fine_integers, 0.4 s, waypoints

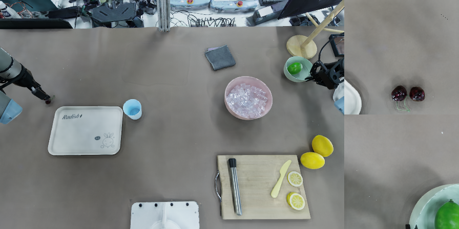R 637 -679 51, 25 17 -95, 79 54 30, 4. L 585 531 65, 0 0 -100, 73 69 0, 76. Camera 198 -31 823, 34 -1 -94, -2 -100 0
63714,-67880,5084,13893,26247,4053,443,58477,53105,6545,12450,28806,-16,7601

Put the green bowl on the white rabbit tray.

60896,-56520,14599,12975,26775,4070,0,58472,53108,6544,12428,28805,-10,7601
